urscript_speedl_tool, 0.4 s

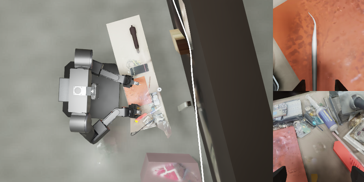R 79 1891 -165, 72 69 -1, -2 1 -100, 71. L 19 1948 68, 41 91 -11, -25 -1 -97, 31. Base. Camera 2005, 3 100 0, 100 -3 0

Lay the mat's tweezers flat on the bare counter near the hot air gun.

speedl(in_tool([-0.009, 0.026, -0.032, -0.03, 0.08, 0.03]), a=5) # right
rq_move(75) # right
speedl(in_tool([-0.003, -0.003, 0.006, 0.00, -0.01, -0.01]), a=5) # left
rq_move(173) # left
set_base([0.000, 0.000, 0.000])
